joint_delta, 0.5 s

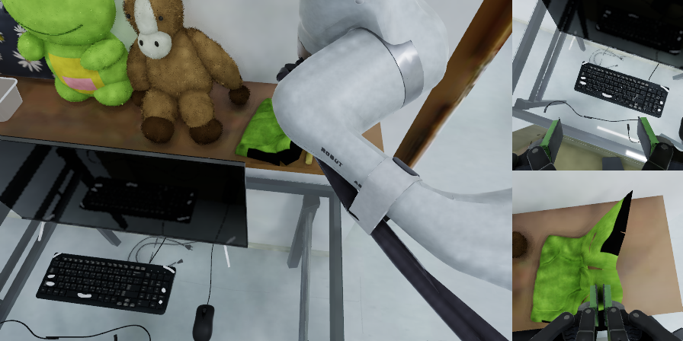R joints -16 -24 32 -109 -5 109 43, 504 -236 139, 42 -20 -89, -42 -91 0, 9. L joints 5 -62 6 -159 1 125 10, 353 442 -5, 47 -1 -88, 0 -100 1, 88. Camera 69 -15 557, 56 -13 -82, -22 -97 0

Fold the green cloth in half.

R494516515524484483509491
